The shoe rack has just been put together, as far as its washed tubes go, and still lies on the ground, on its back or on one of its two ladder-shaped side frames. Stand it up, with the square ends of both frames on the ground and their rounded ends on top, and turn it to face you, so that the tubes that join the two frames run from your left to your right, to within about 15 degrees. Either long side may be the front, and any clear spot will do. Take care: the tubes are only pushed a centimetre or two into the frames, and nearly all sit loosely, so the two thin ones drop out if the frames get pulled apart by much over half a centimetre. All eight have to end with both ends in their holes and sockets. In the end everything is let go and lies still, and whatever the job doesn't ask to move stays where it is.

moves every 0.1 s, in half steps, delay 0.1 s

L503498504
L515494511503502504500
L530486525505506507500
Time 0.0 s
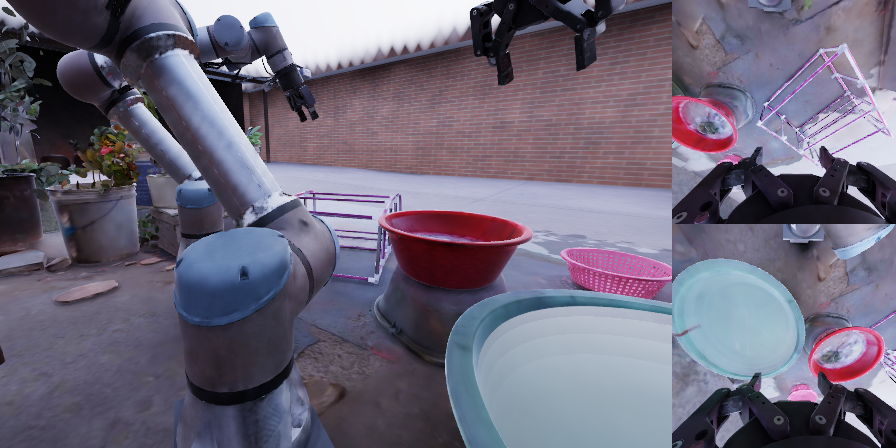C514 R565476352542588521454500589087 L478474519543587524452499588088

L552478545508510511500
L574472567511514514500
L597472593514518518500
L618476619516524521500
L635488649517526526500
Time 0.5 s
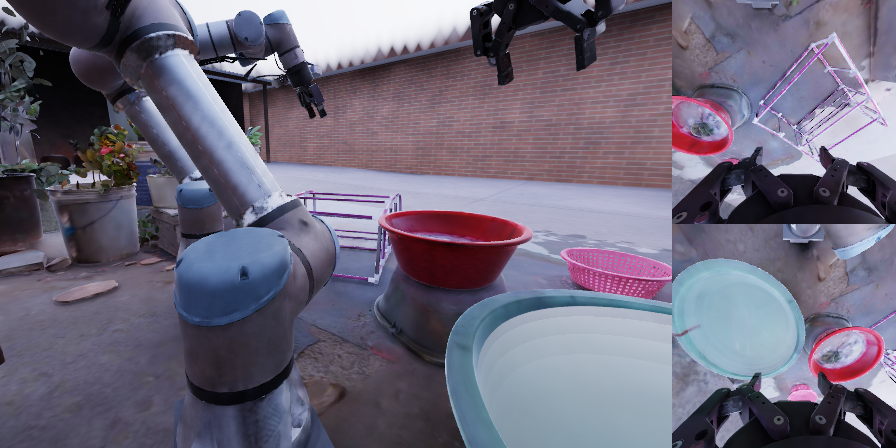C514 R565476352542588521454500589087 L489471528539588526459491591088

L646504681517530528500
L653528713516532532500
L619530672512526526500
L615552695511528528500
L609578721511530528500
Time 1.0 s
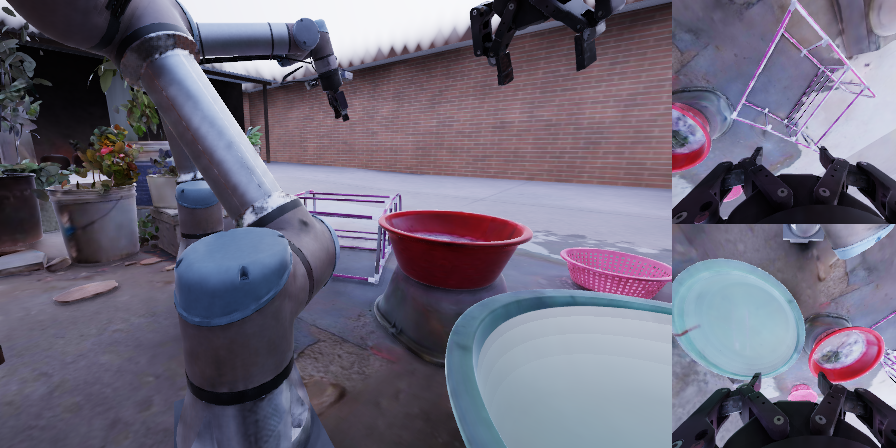C514 R565476352542588521454500589087 L509472554530591528475479594088

L583568679508524521500
L581596712508528524500
L570626738505530527500
L551608695505524522500
L541638724504526524500
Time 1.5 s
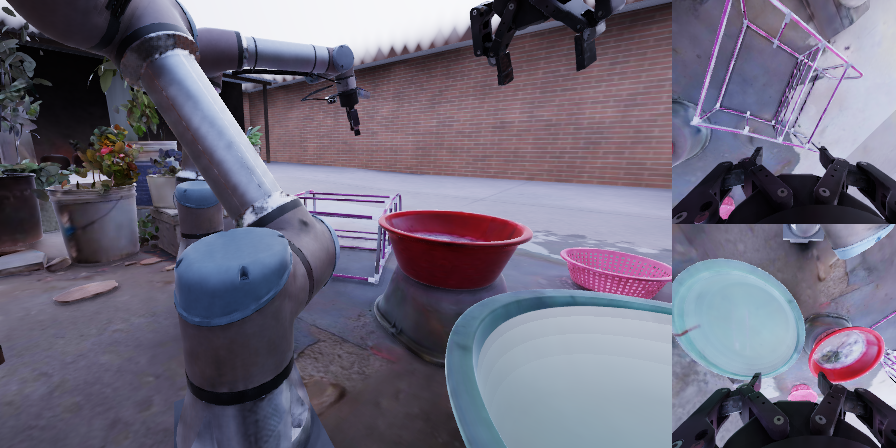C514 R565476352542588521454500589087 L522486586522593529492472596088

L525666740501528525500
L514638693502524519500
L499664710501526521500
L481684715499528520500
L481650670498522517500
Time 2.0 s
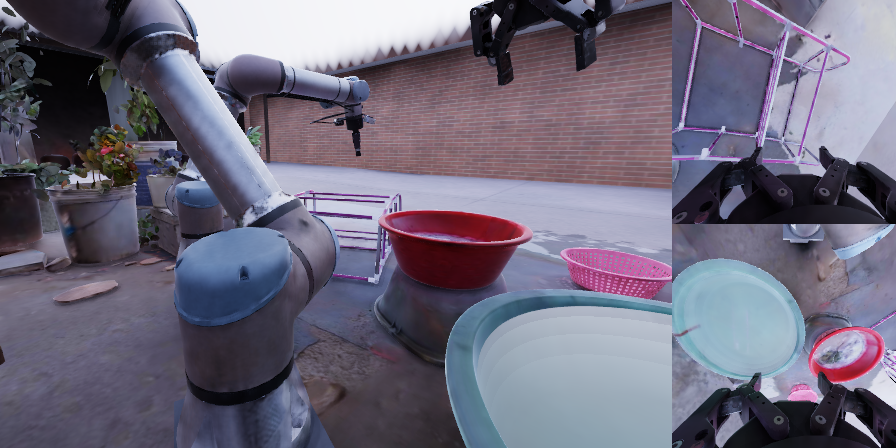C514 R565476352542588521454500589087 L525507617515595527508471595088

L466666677498522517500
L453674673498522517500
L443682670497522516500
L453644631498518513500
L450634614497516512500
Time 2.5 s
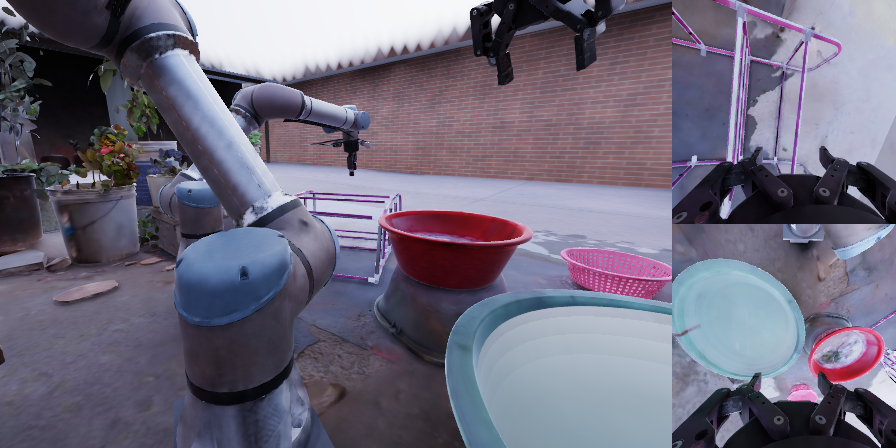C514 R565476352542588521454500589087 L519533644510596525521473594088

L456614592497514510500
L464590571497510507500
L474564550498506504500
L484540530
L490522515
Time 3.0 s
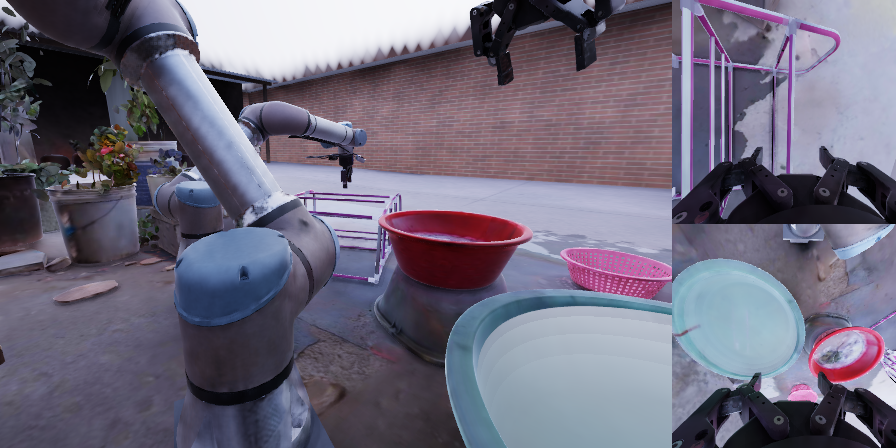C514 R565476352542588521454500589087 L514546655507597523528476593088

L494512508
L498506504
L499504502
L499504502
hold
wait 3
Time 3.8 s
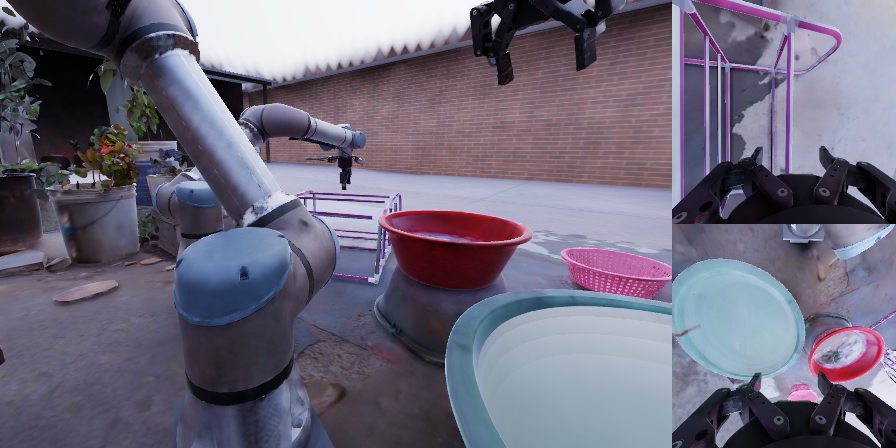C514 R565476352542588521454500589087 L513548656507597523528476593088

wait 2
L502508501500500500478
L501518503500500500478
L502524505500500500478
L502528505
L502530505500500500488
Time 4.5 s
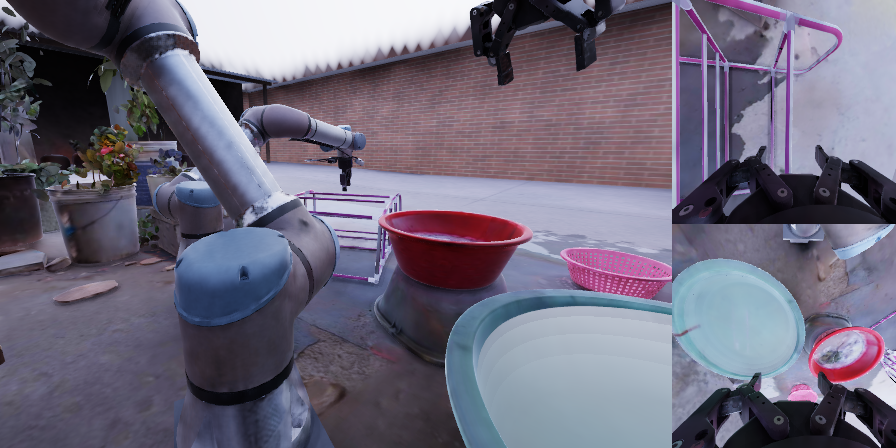C514 R565476352542588521454500589087 L514550656507597524528475593065

L502530505
L500526504
L500524504499500502478
L500522504499500502478
L500520504499500502478
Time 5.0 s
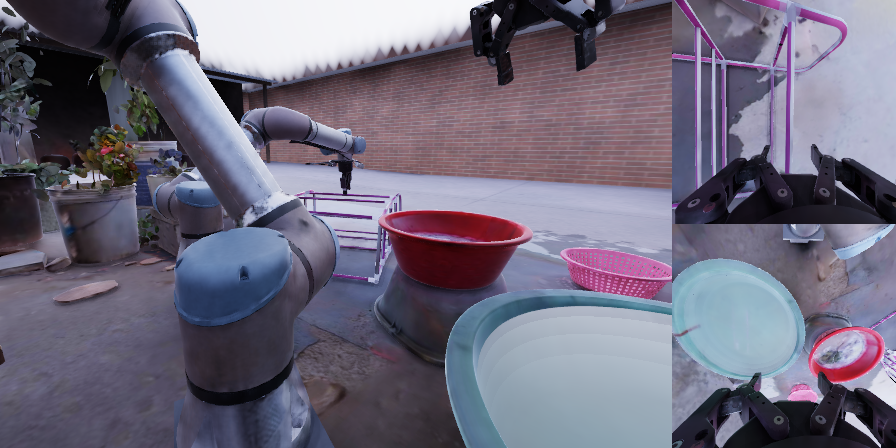C514 R565476352542588521454500589087 L514554657507597523528476593066

L500516504
L501516503500500500489
L501514503
L501514503
L499514502
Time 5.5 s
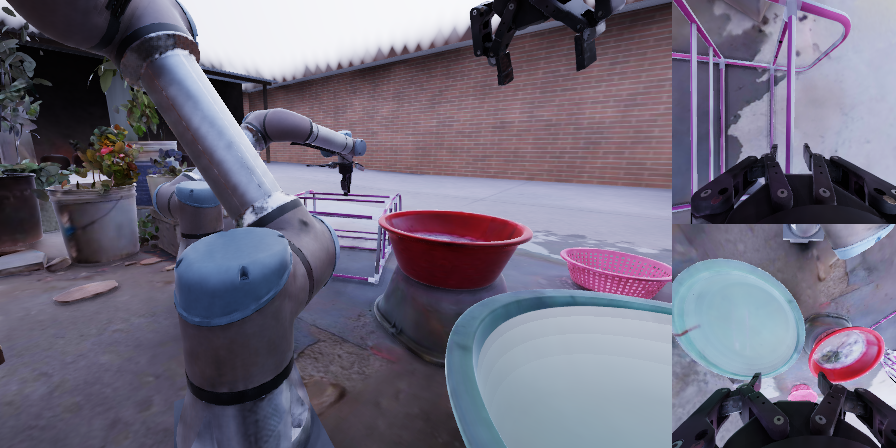C514 R565476352542588521454500589087 L514556658507597523528475593044

L499514502
L499512502
L499510502
L499510502
L500510500
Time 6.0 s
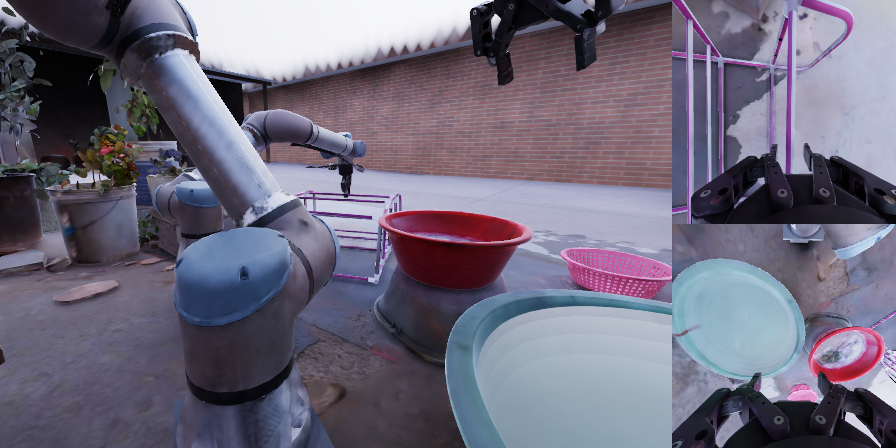C514 R565476352542588521454500589087 L514558658507597523528476593044

L500508500
L500508500
L500510500
L500510500
L499510502
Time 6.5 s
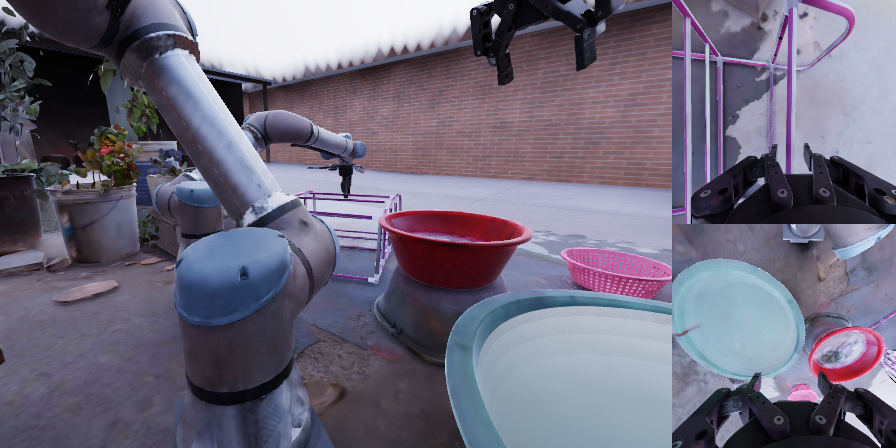C514 R565476352542588521454500589087 L514559659507597523528475593044

L499510502
L499508502500500500460
L500504500500500500460
L500502500500500500460
hold
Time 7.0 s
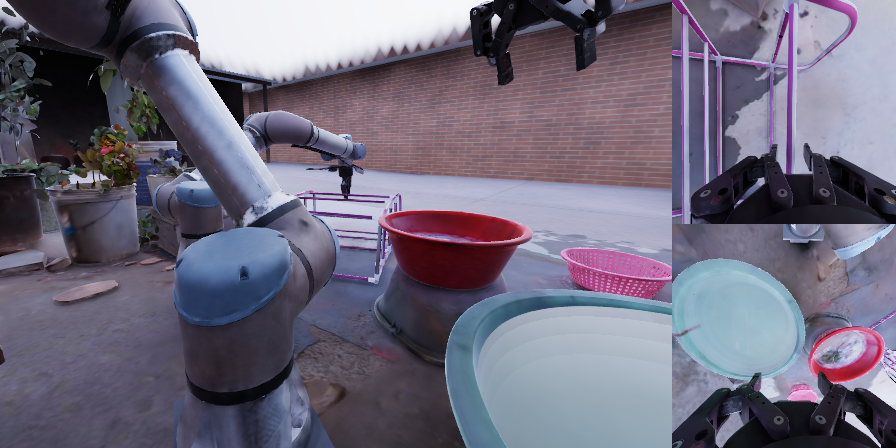C514 R565476352542588521454500589087 L514560659507597523528476593033

L500502500500500500467
L500502500500500500482
L500500500500500500486
L500500500500500500486
L500500500500500500486
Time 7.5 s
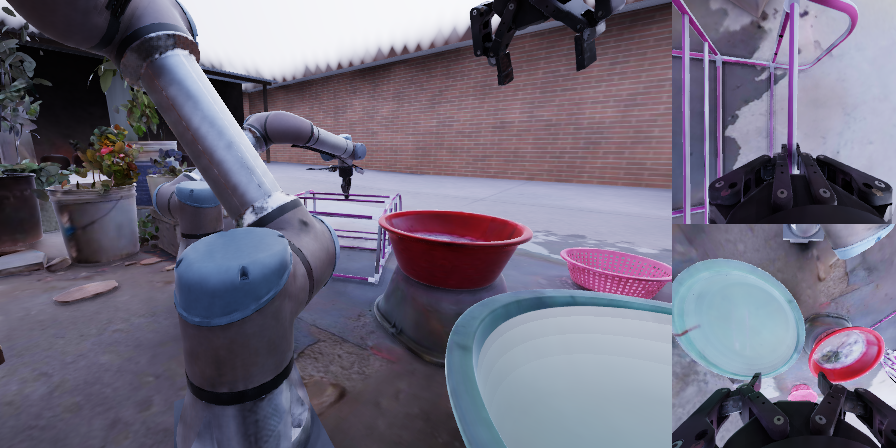C514 R565476352542588521454500589087 L514560659507597523528476593014

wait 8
L498480495
L495460487
L493432477
L491404469
L490380460
L489364453500500500490
L487350445
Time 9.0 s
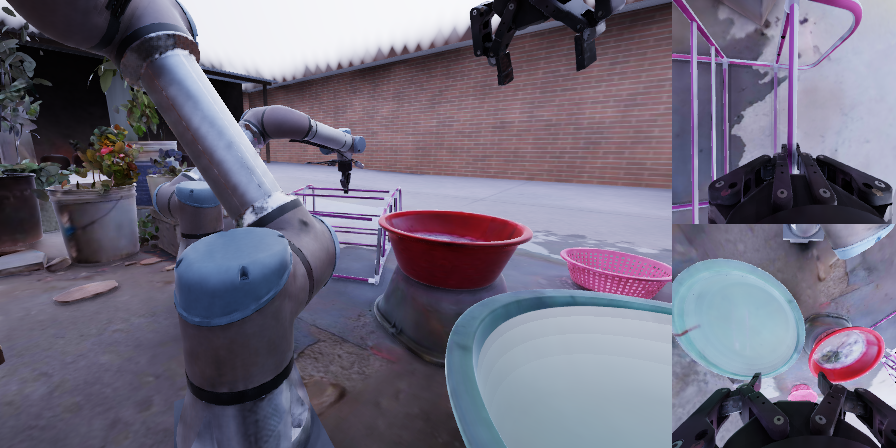C514 R565476352542588521454500589087 L513549655507597523528476593014

L483342439497500501490
L481334433
L485370448
L487366445
L485362444
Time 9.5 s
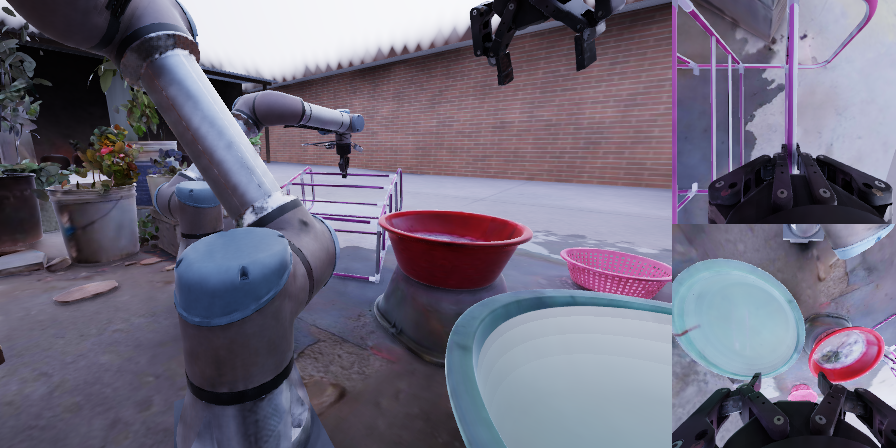C514 R565476352542588521454500589087 L510528646506598521528478593014

L485348439498500499490
L484340437
L484336437
L485340439497500501490
L484346441
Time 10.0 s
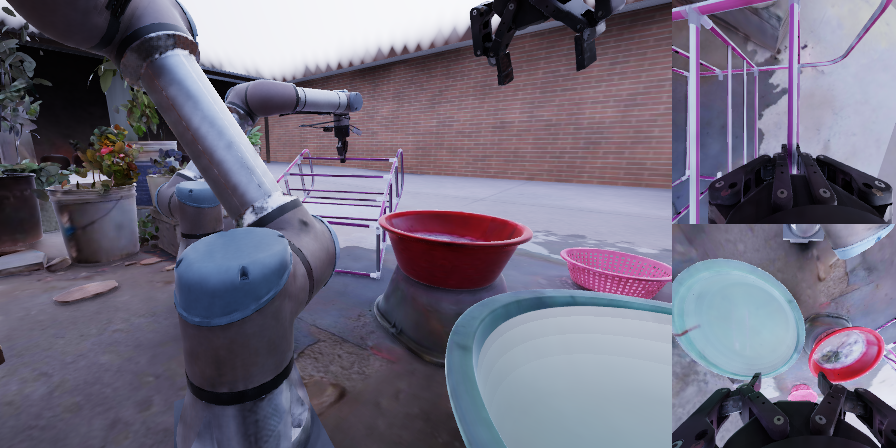C514 R565476352542588521454500589087 L508507638506598520528479594014

L485356444
L485364444497500501490
L484378446
L484388446496500498490
L486400447
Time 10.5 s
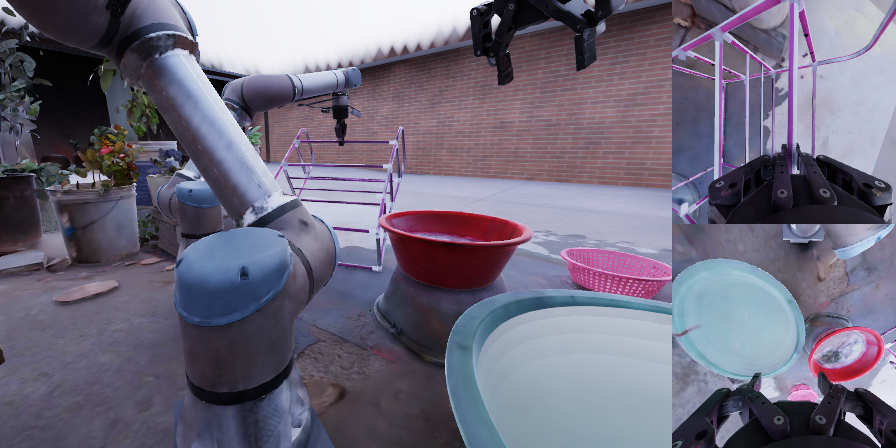C514 R565476352542588521454500589087 L505488630505598518528481594014

L485408448498500499490
L487416449
L488422452497500501490
L488430455498504499490
L489436457498508499490
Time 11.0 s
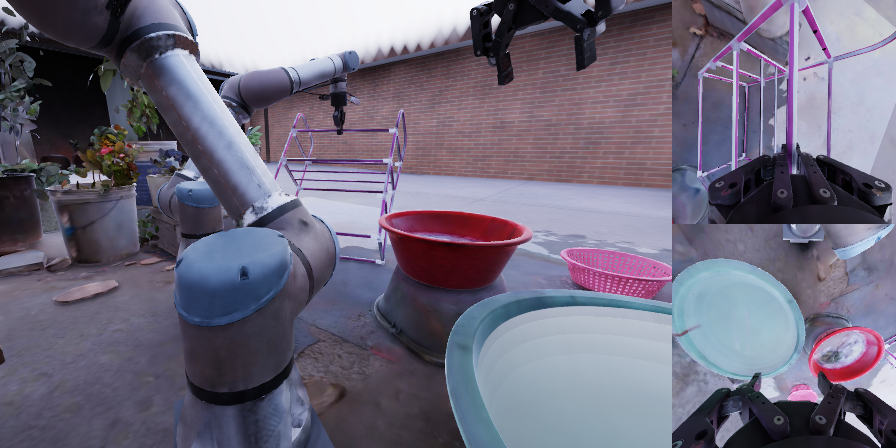C514 R565476352542588521454500589087 L503477623504599516529483594014

L493446459498516499490
L494452462498524499490
L499462466500532500490
L499470469500536500490
L500478476500534500490
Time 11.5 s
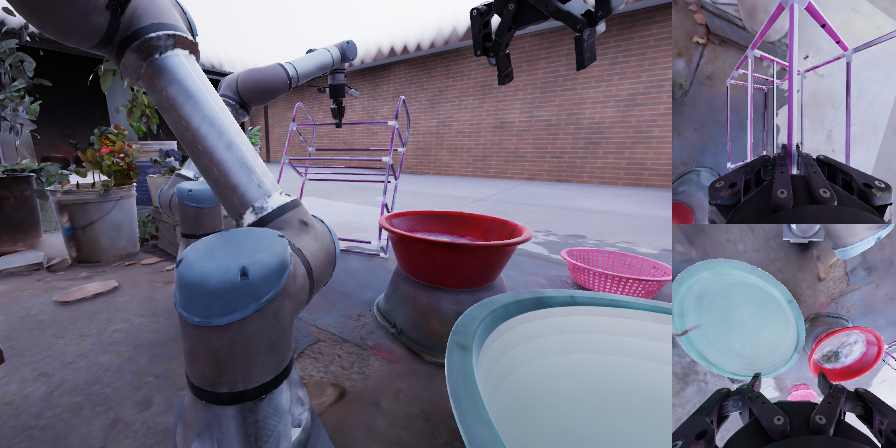C514 R565476352542588521454500589087 L502470617506599515539484591014

L504484478500538500490
L505488480501540498490
L505488485501536498490
L507488486501538498490
L506490487501538498490
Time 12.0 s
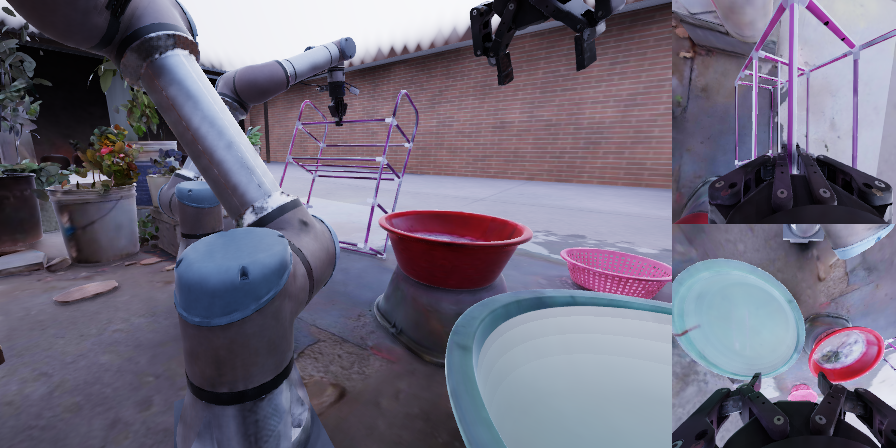C514 R565476352542588521454500589087 L503470615509599513556485582014

L506490487501538498490
L503490490501530498490
L503490490501528498490
L502490492501526498490
L502490492501526498490
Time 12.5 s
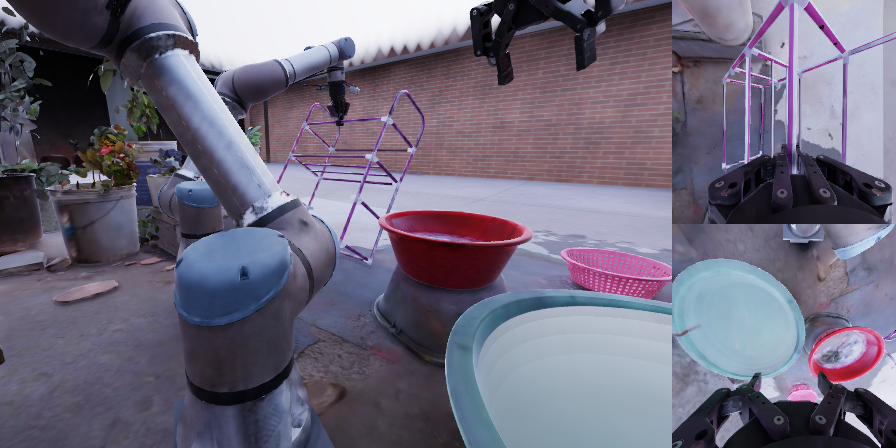C514 R565476352542588521454500589087 L504469613511599511569485571014

L503490490501528498490
L503490490503528499490
L503490490503528499490
L503490490503528499490
L503490490501526498490
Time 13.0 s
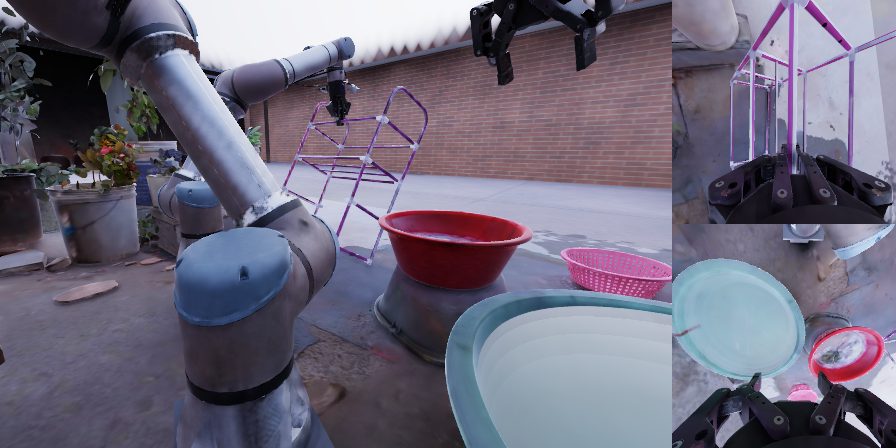C514 R565476352542588521454500589087 L504469612512599509578484560014

L504490491501526498490
L503490490501526498490
L502490492500522500490
L501492494500520500490
L503492495500518500490
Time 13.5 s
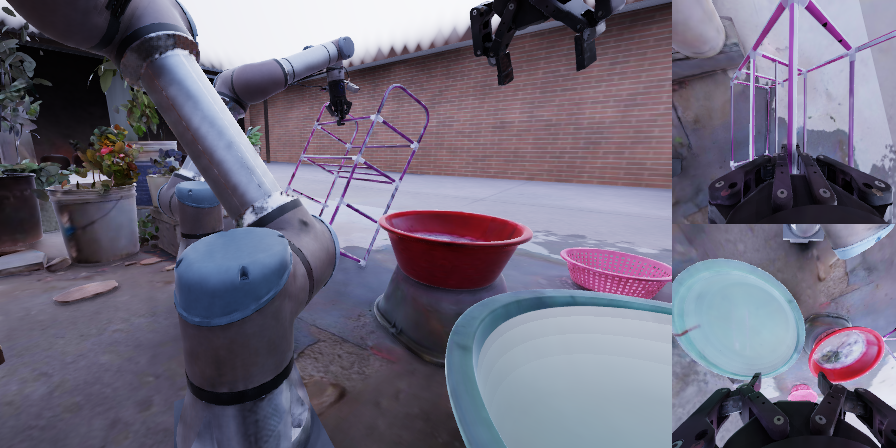C514 R565476352542588521454500589087 L505469611514599508585484550014

L502496496500512500490
L502496496501508498490
L501496498
L501496498
L499494497
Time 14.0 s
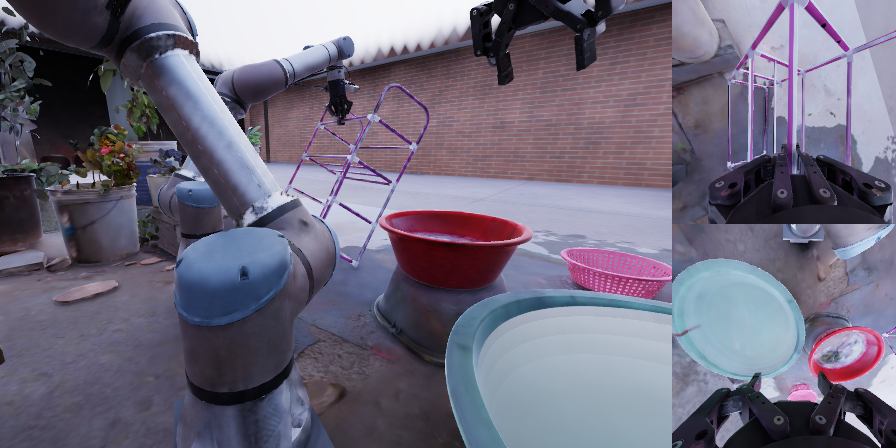C514 R565476352542588521454500589087 L505469611514599507588485545014

L499490497
L499490497
L498490499
L498490499
L498490499
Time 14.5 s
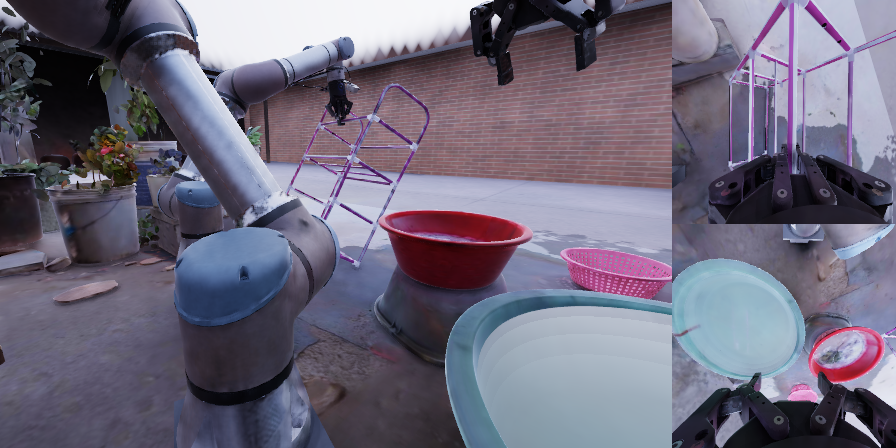C514 R565476352542588521454500589087 L505469611514599507588484545014

L498490499
L499492497
L499492497
L499494497
L499494497
L499496497
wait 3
L500504500
L500512500
L502518501
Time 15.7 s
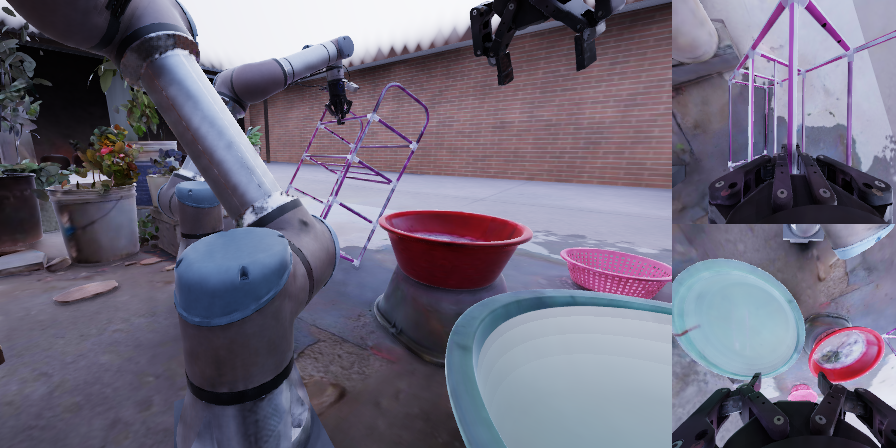C514 R565476352542588521454500589087 L505469611515599507588484545014

L502522501
L498520499
L495516497
L485512490
L476508486
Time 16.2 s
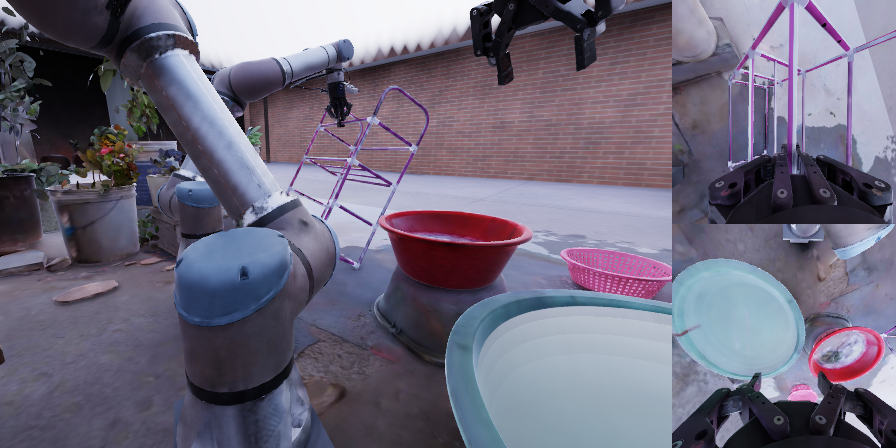C514 R565476352542588521454500589087 L505471611515599507588484545014

L472504484
L466506484
L462506482
L459508480
L457508479
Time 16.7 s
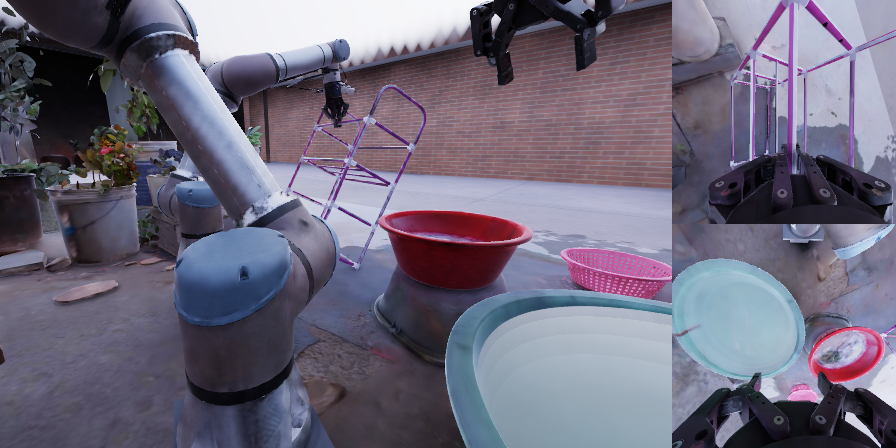C514 R565476352542588521454500589087 L500471608515599508588483545014

L455508478
L456508477
L464508483
L465508481
L462508482
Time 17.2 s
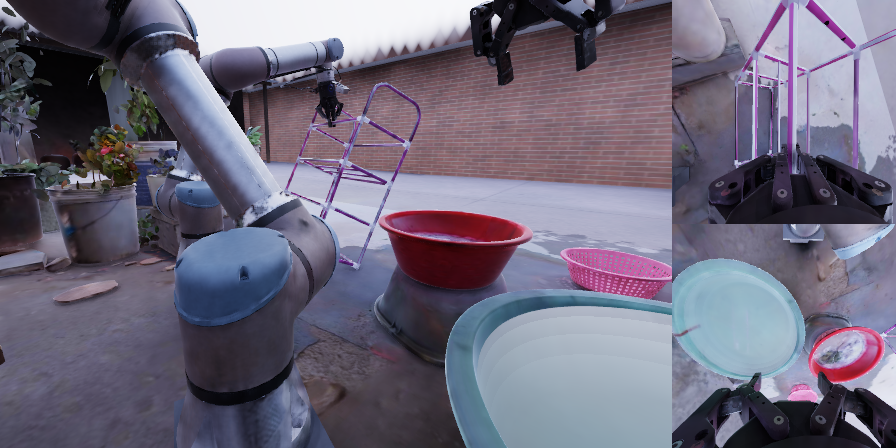C514 R565476352542588521454500589087 L494471605515598508588483545014

L460508481
L457508479
L458510477
L456510477
L456510477
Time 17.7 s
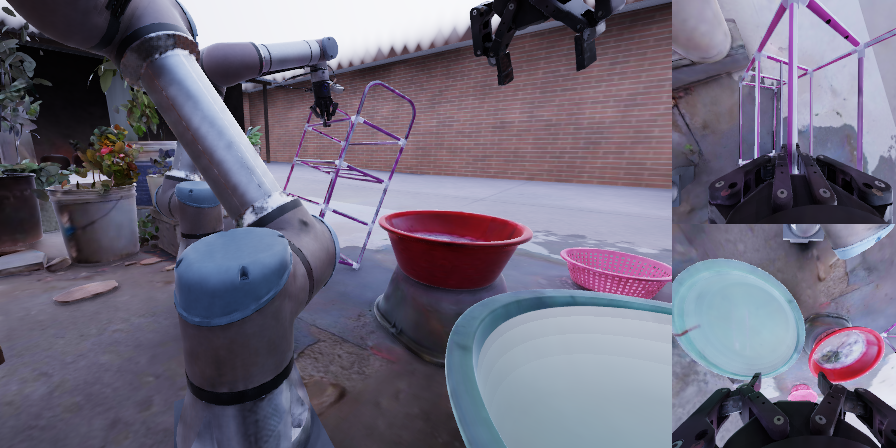C514 R565476352542588521454500589087 L488472602515599508588483545014

L464510483
L464510483
L462510482
L461512479
L458512477
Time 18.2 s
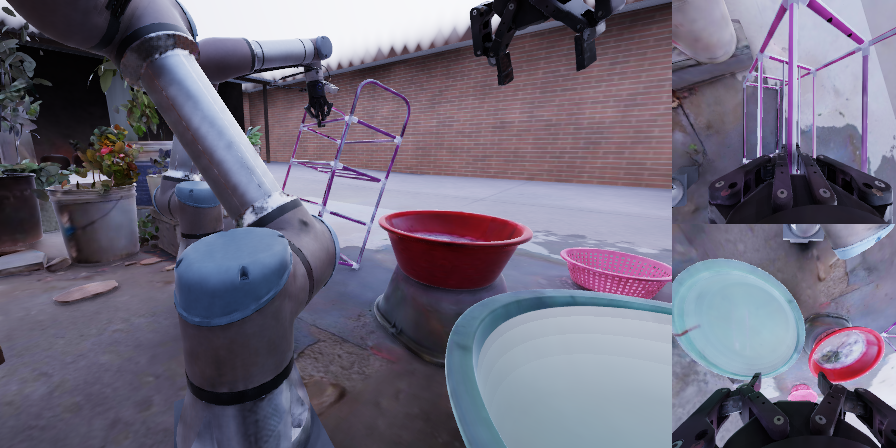C514 R565476352542588521454500589087 L482472599515599508588483545014

L458512477
L456512477
L455512478
L459512480
L459514480
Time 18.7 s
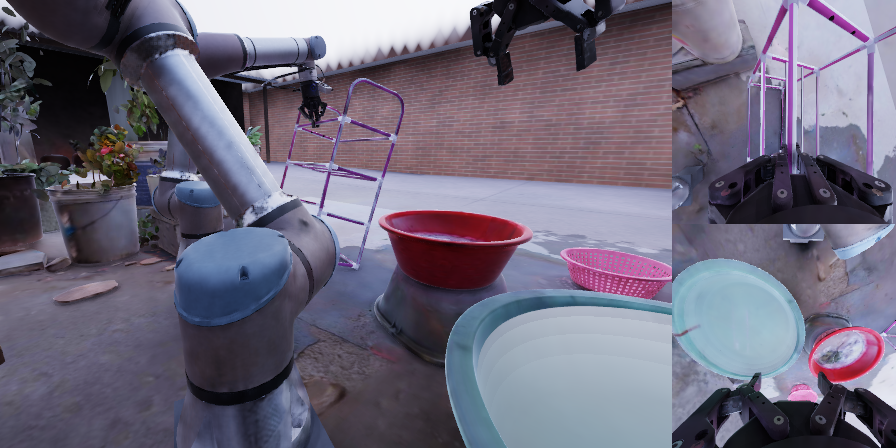C514 R565476352542588521454500589087 L476473596515599508588483545014

L459514478
L458516477
L458516477
L456516477
L455516478
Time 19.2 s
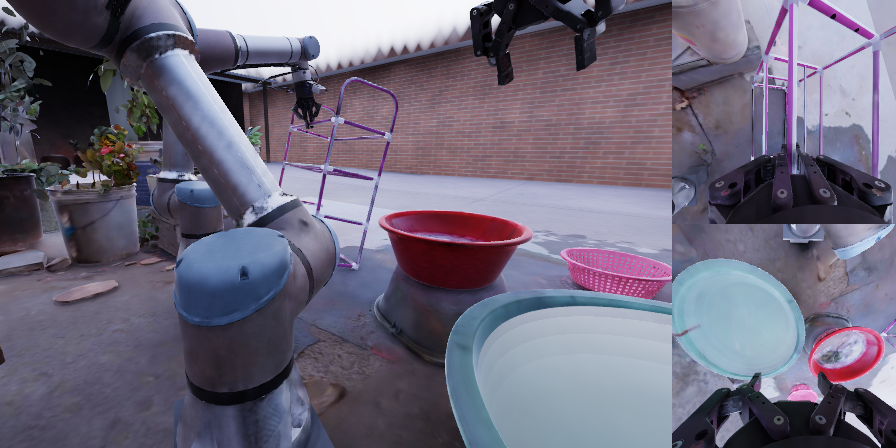C514 R565476352542588521454500589087 L469474592515599508588483545014

L455516478
L459516480
L459516478
L461518479
L459518478
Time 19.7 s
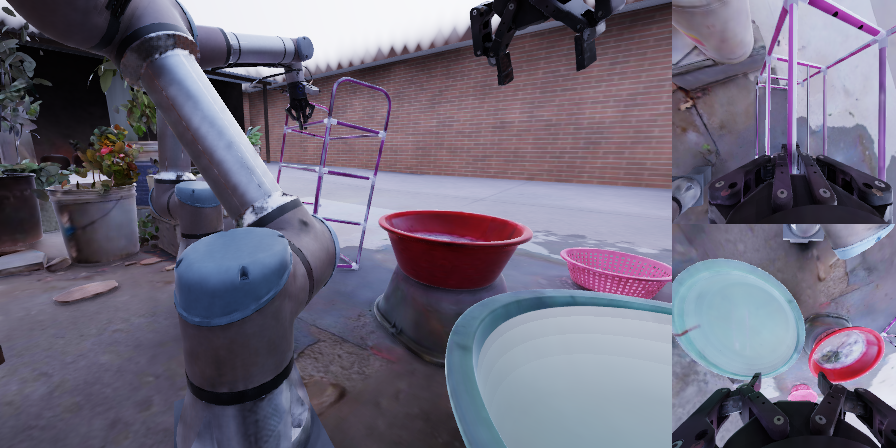C514 R565476352542588521454500589087 L463476589515599508588483545014

L459518478
L458520477
L458520477
L458520477
L466518484
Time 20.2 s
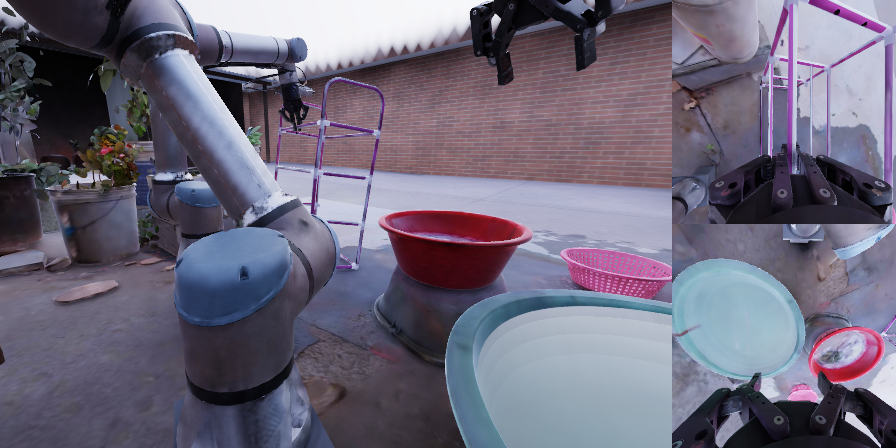C514 R565476352542588521454500589087 L457477586515599508588483545014

L466518484
L466518484
L462520482
L461522479
L461522479
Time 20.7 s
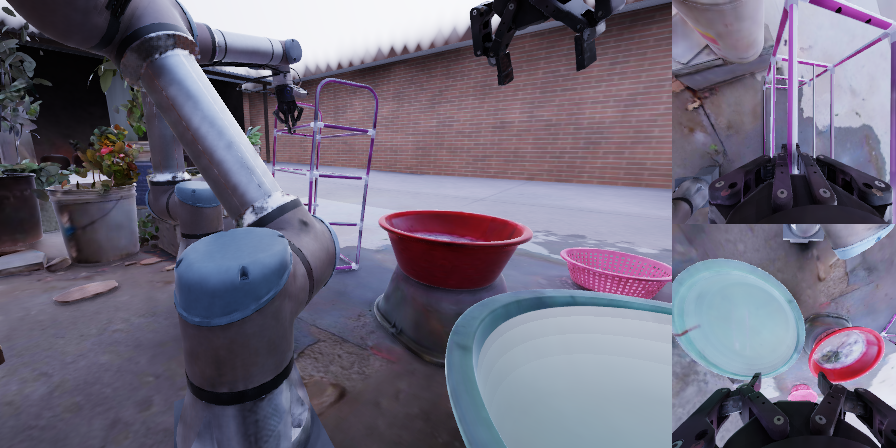C514 R565476352542588521454500589087 L451479583515599508588483545014

L463520480
L472518484
L474516485
L477516489
L477516489
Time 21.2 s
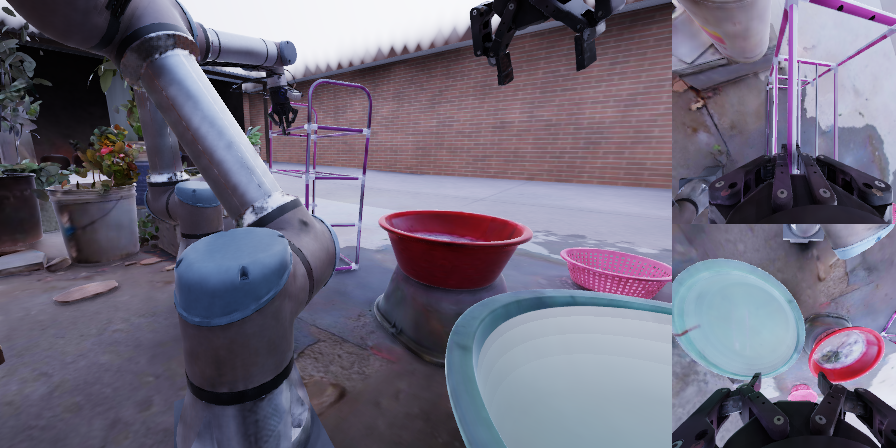C514 R565476352542588521454500589087 L447481581515599508588483545014

L478516490
L478516490
L481514489
L483514490
L485514490
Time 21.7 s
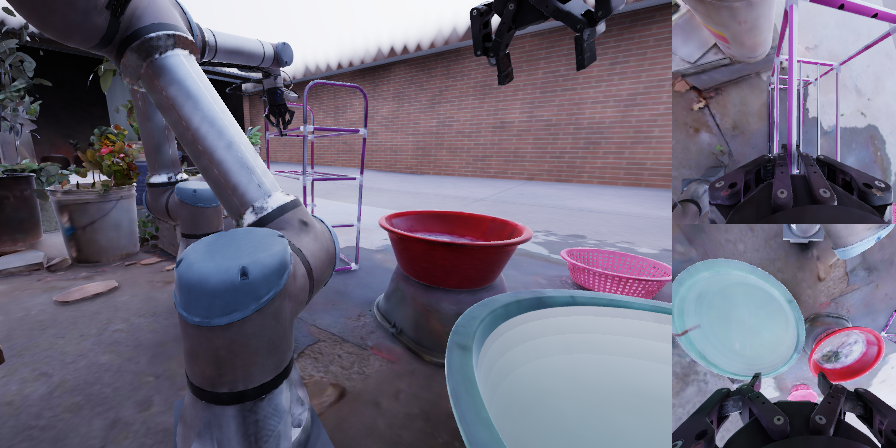C514 R565476352542588521454500589087 L443483579515599508588483545014

L486512493
L489510495
L491510496
L491510496
L491510496
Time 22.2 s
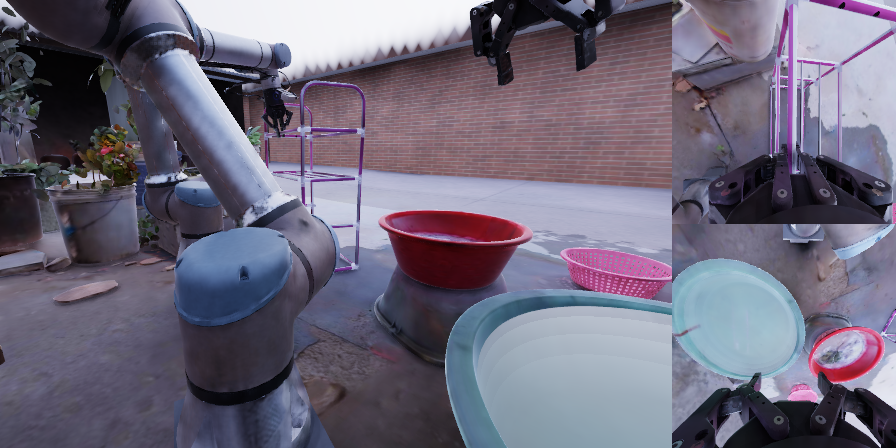C514 R565476352542588521454500589087 L441484578515599508588483545014

L491510496
L491510496
L494510495
L494510495
L494510495
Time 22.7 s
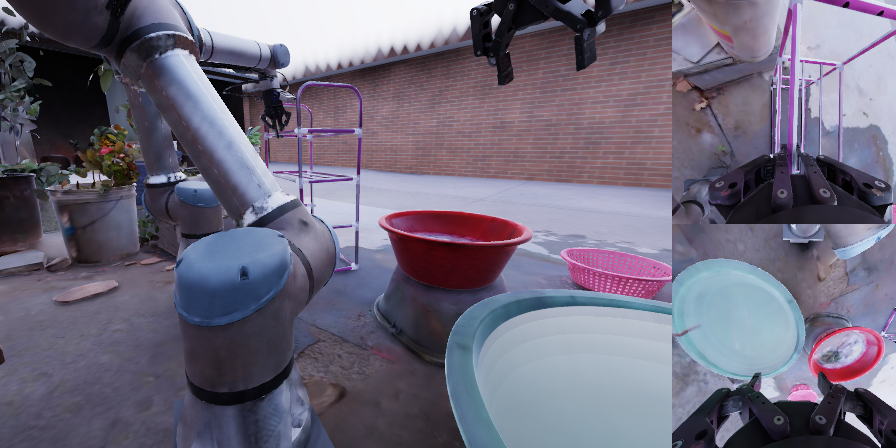C514 R565476352542588521454500589087 L440484578515599508588483545014

L493510497
L493510497
L493510497
L493508497
L493510497
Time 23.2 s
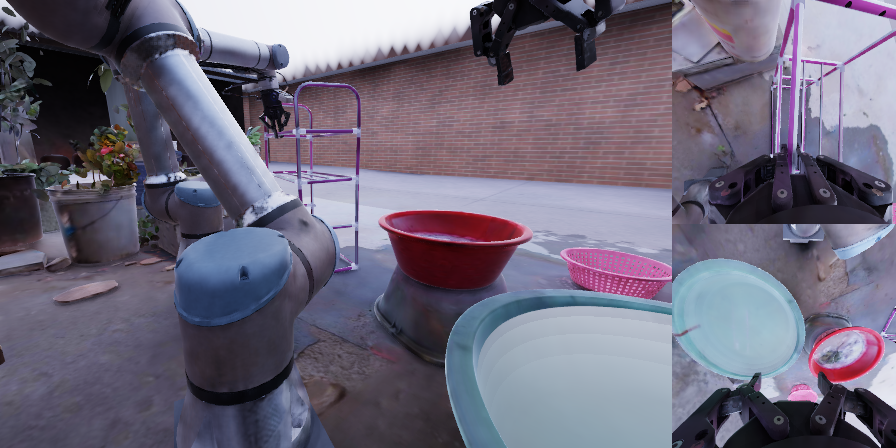C514 R565476352542588521454500589087 L439484577515598508588483545014

L493510497
L493510497
L493510497
L495510497
L495508496
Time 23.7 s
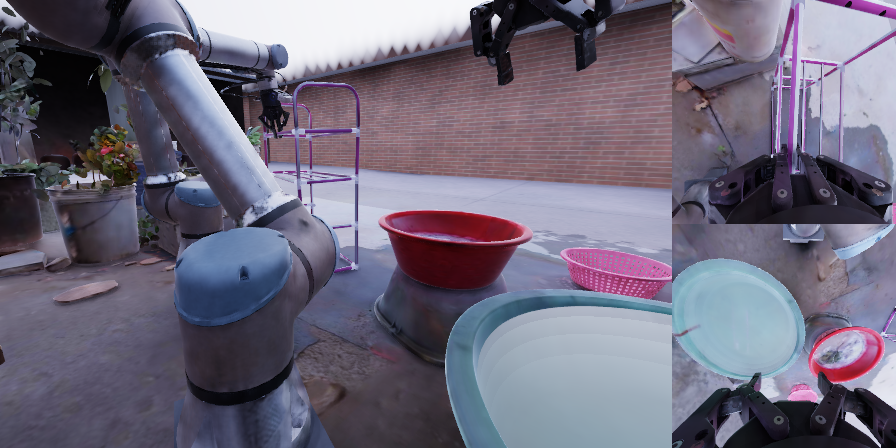C514 R565476352542588521454500589087 L439484577516598508588482545014

L497508496
L497508496
L500500500500500500490
hold
L500498500
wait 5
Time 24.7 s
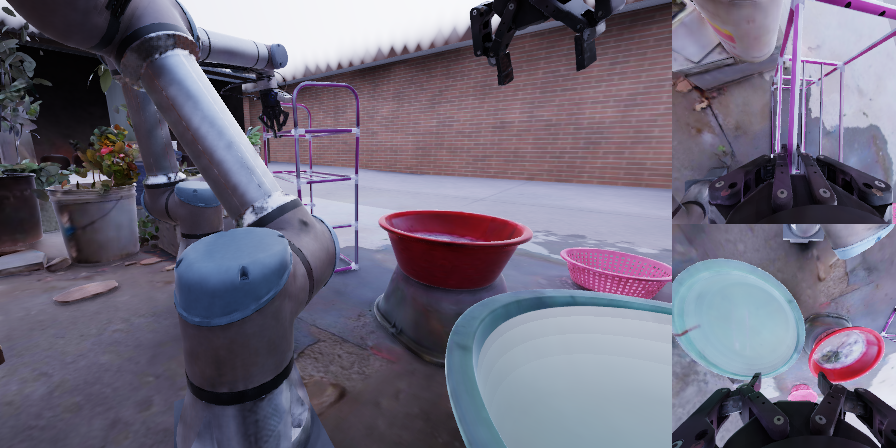C514 R565476352542588521454500589087 L439484577516598509588482545014

hold
hold
hold
hold
hold
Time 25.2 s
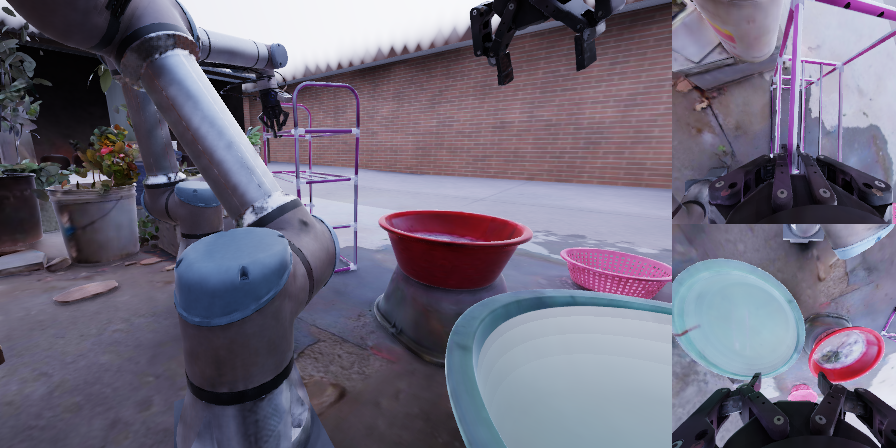C514 R565476352542588521454500589087 L439484577516598509588482545014

hold
L502502501500500500539
L502502501500500500539
L502502501500500500539
L500502500500500500539
L500502500500500500532
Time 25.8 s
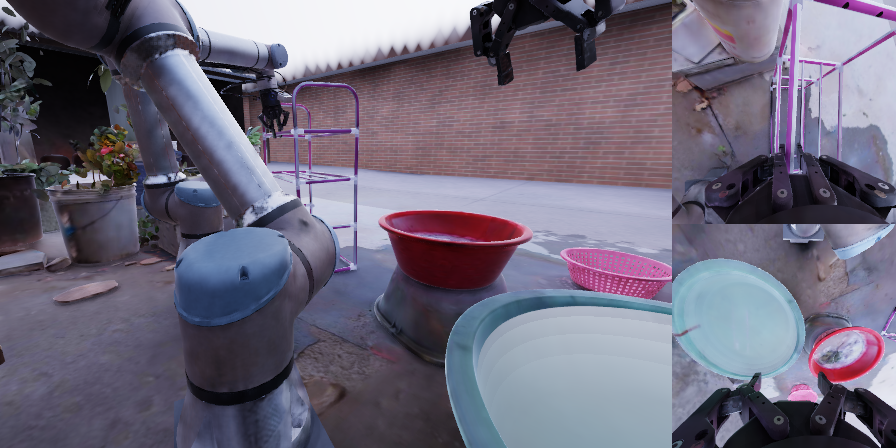C514 R565476352542588521454500589087 L439484577516598509588482545036

L500502500500500500516
hold
hold
hold
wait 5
L496482498
